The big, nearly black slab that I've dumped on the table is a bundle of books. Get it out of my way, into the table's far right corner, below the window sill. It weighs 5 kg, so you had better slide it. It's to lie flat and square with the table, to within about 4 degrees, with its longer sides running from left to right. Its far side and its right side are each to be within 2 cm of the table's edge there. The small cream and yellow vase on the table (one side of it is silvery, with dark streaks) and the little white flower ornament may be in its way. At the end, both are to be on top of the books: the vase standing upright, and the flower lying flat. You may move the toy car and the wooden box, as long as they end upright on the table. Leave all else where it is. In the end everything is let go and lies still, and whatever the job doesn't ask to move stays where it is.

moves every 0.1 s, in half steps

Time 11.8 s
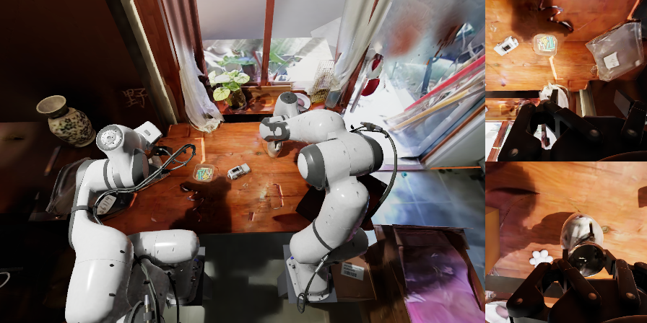C558 R543765450497599516402500481056e565642341 L416705388500589546400500500089e433659239

R506502497501502499460
R506502497501502499460
R504502496500500500460
R504502496500500500460
R504502496
R504502496
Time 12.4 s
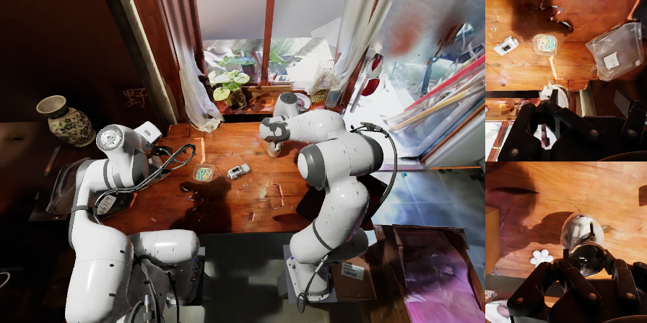C558 R543765451497599517402500482055e565642341 L416705388500589546400500500089e433659239

R504502496
R504502496
R502468490
R500432486
R498398483
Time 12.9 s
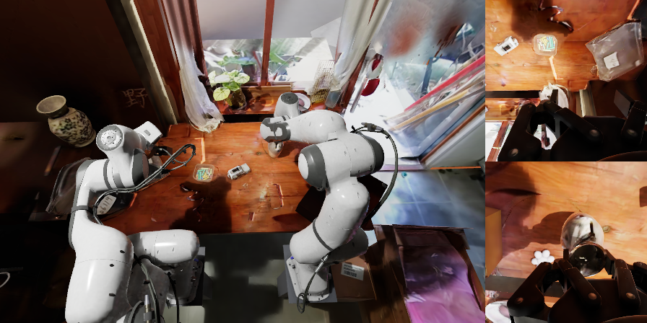C558 R544765450497599517402500482055e565641340 L416705388500589546400500500089e433659239

R489366483
R486380486
R485410490
R483444494
R483468497
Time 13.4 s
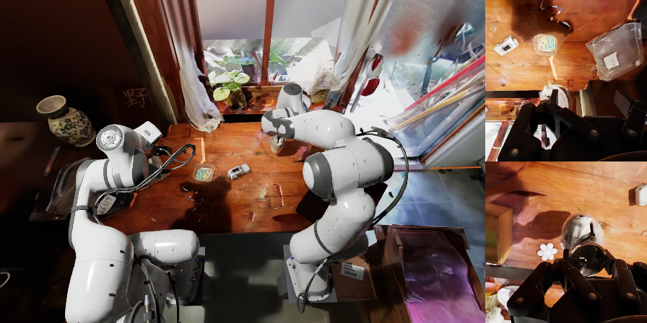C558 R545751448498598517402501483055e567637331 L416705388500589546400500500089e433659239

R482476498
R482476498
R482476501
R484476504
R489482505
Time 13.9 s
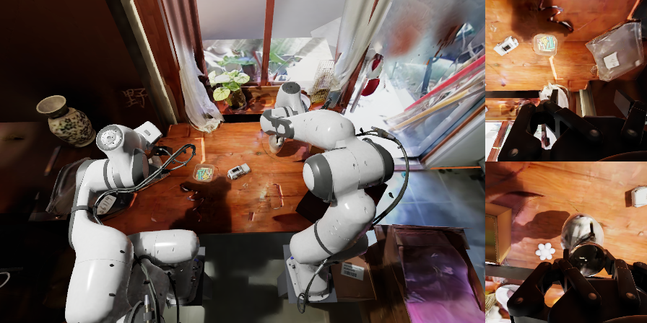C558 R544749448498599517402501481055e566637331 L416705388500589546400500500089e433659239

R494490506
R497498503
R499504501
R499506501
R500504500
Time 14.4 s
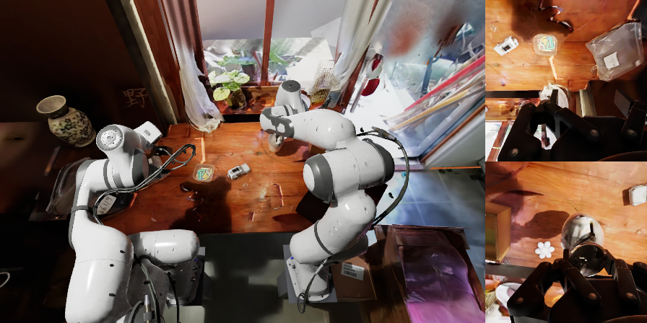C558 R543748448497599517402500482055e566637330 L416705388500589546400500500089e433659239

R500504500
R501504501
R501504501
R501504501
R501504501
R501504501
hold
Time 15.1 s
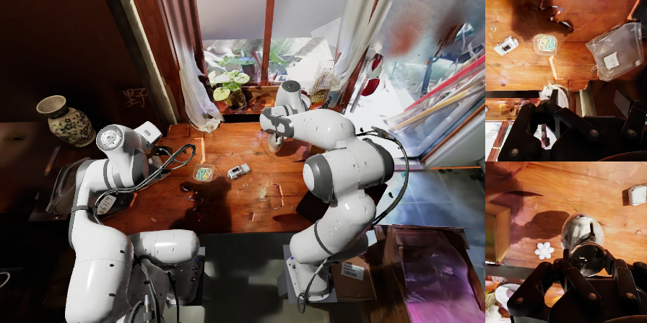C558 R543748448497599516402500482055e566637330 L416705388500589546400500500089e433659239

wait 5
R519486485500502500490
R539472465500506500490
R556460446500510500490
R551462443500508500490
R554458429500510500490
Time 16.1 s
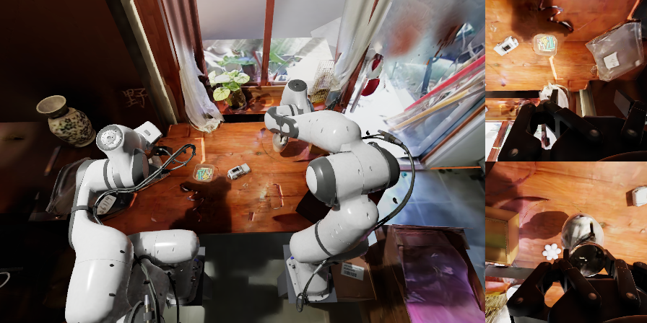C558 R549745445498599517401500486055e568635326 L416705388500589546400500500089e433659239

R557458420500510500490
R564456414500512500490
R552464425500510500490
R555468422500510500490
R558472419500512500490
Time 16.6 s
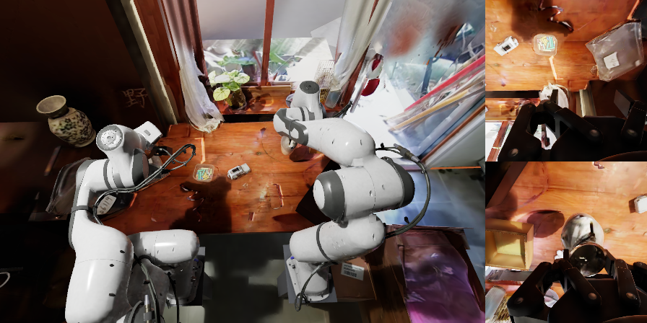C558 R559738436499598517400500492055e570633314 L416705388500589546400500500089e433659239

R567472414500514500490
R554478426500510500490
R557482423500512500490
R560486421499512499490
R570490414499514499490
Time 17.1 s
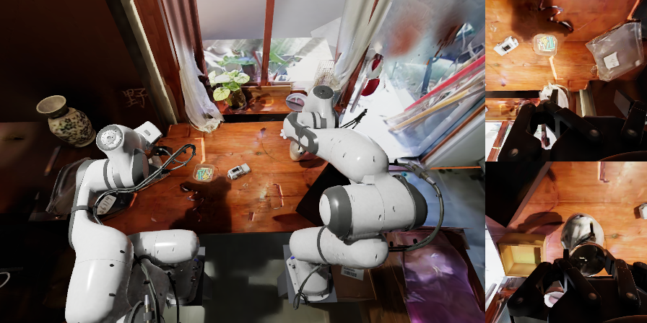C558 R568735427499598517400500499055e572632303 L416705388500589546400500500089e433659239

R555490428499510499490
R558492425500510497490
R562494421500510497490
R572496414500512497490
R561498428500508497490
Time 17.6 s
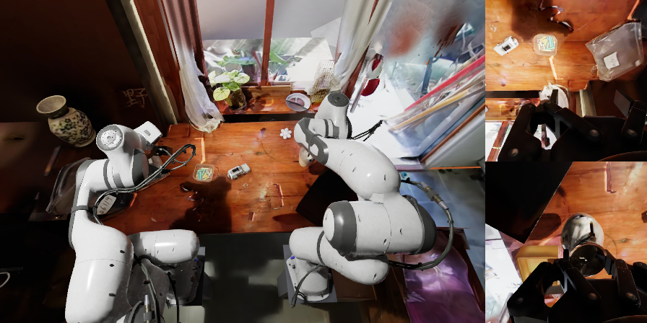C558 R578734417500599517400498508055e572633293 L416705388500589546400500500089e433659239

R562496426501508496490
R564496422501508496490
R571498415501508496490
R557498429500506497490
R558498428500506497490
